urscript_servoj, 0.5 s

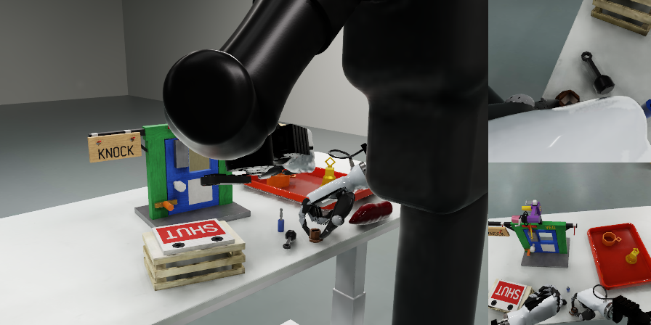R joints 28 -21 -3 91 -101 -23 -25, 229 1 13, -20 74 -64, 96 27 1, 20, tips -29 106 192, -37 158 215, -42 112 160, -63 117 152, -84 123 145. L joints 4 35 -43 -113 -128 18 0, 266 75 150, 76 -13 -64, -18 -98 0, 36, tips 22 116 189, 23 188 198, 32 129 148, 54 134 141, 75 138 136. Camera -334 658 391, 74 -62 -25, -64 -77 0
servoj([0.4891, -0.3610, -0.0565, 1.5946, -1.7553, -0.4067, -0.4445]) # right
rq_move(201) # right
set_thumb([-0.029, 0.106, 0.192]) # right
set_index([-0.037, 0.158, 0.215]) # right
set_middle([-0.042, 0.112, 0.160]) # right
set_ring([-0.063, 0.117, 0.152]) # right
set_little([-0.084, 0.123, 0.145]) # right
servoj([0.0630, 0.6028, -0.7520, -1.9667, -2.2318, 0.3228, -0.0047]) # left
rq_move(155) # left
set_thumb([0.022, 0.116, 0.189]) # left
set_index([0.023, 0.188, 0.198]) # left
set_middle([0.032, 0.129, 0.148]) # left
set_ring([0.054, 0.134, 0.141]) # left
set_little([0.075, 0.138, 0.136]) # left

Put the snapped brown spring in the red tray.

servoj([0.5812, -0.5956, -0.0206, 1.7767, -1.7114, -0.3505, -0.3595]) # right
rq_move(255) # right
rq_move(156) # left
set_index([0.023, 0.187, 0.198]) # left
